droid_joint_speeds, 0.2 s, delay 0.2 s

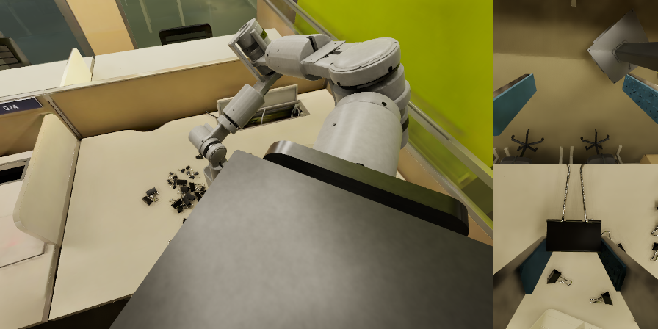R joints -30 54 -14 -92 61 61 1, 287 -370 73, 0 0 -100, 91 -41 0, 49. L joints -142 -67 123 -107 -64 131 -15, 414 411 400, -4 -5 -100, -66 -74 6, 94. Torso joints 425. Base. Head -63 52. Camera 28 -58 861, 29 -53 -80, -89 -46 -2

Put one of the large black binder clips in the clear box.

[0.01, -0.02, -0.02, 0.00, 0.00, -0.01, 0.00, 0.59, 0.00, 0.00, 0.00, 0.00, 0.00, 0.00, 0.00, 0.00, 0.000, 0.000, 0.000, 0.00, 0.00, 0.00]
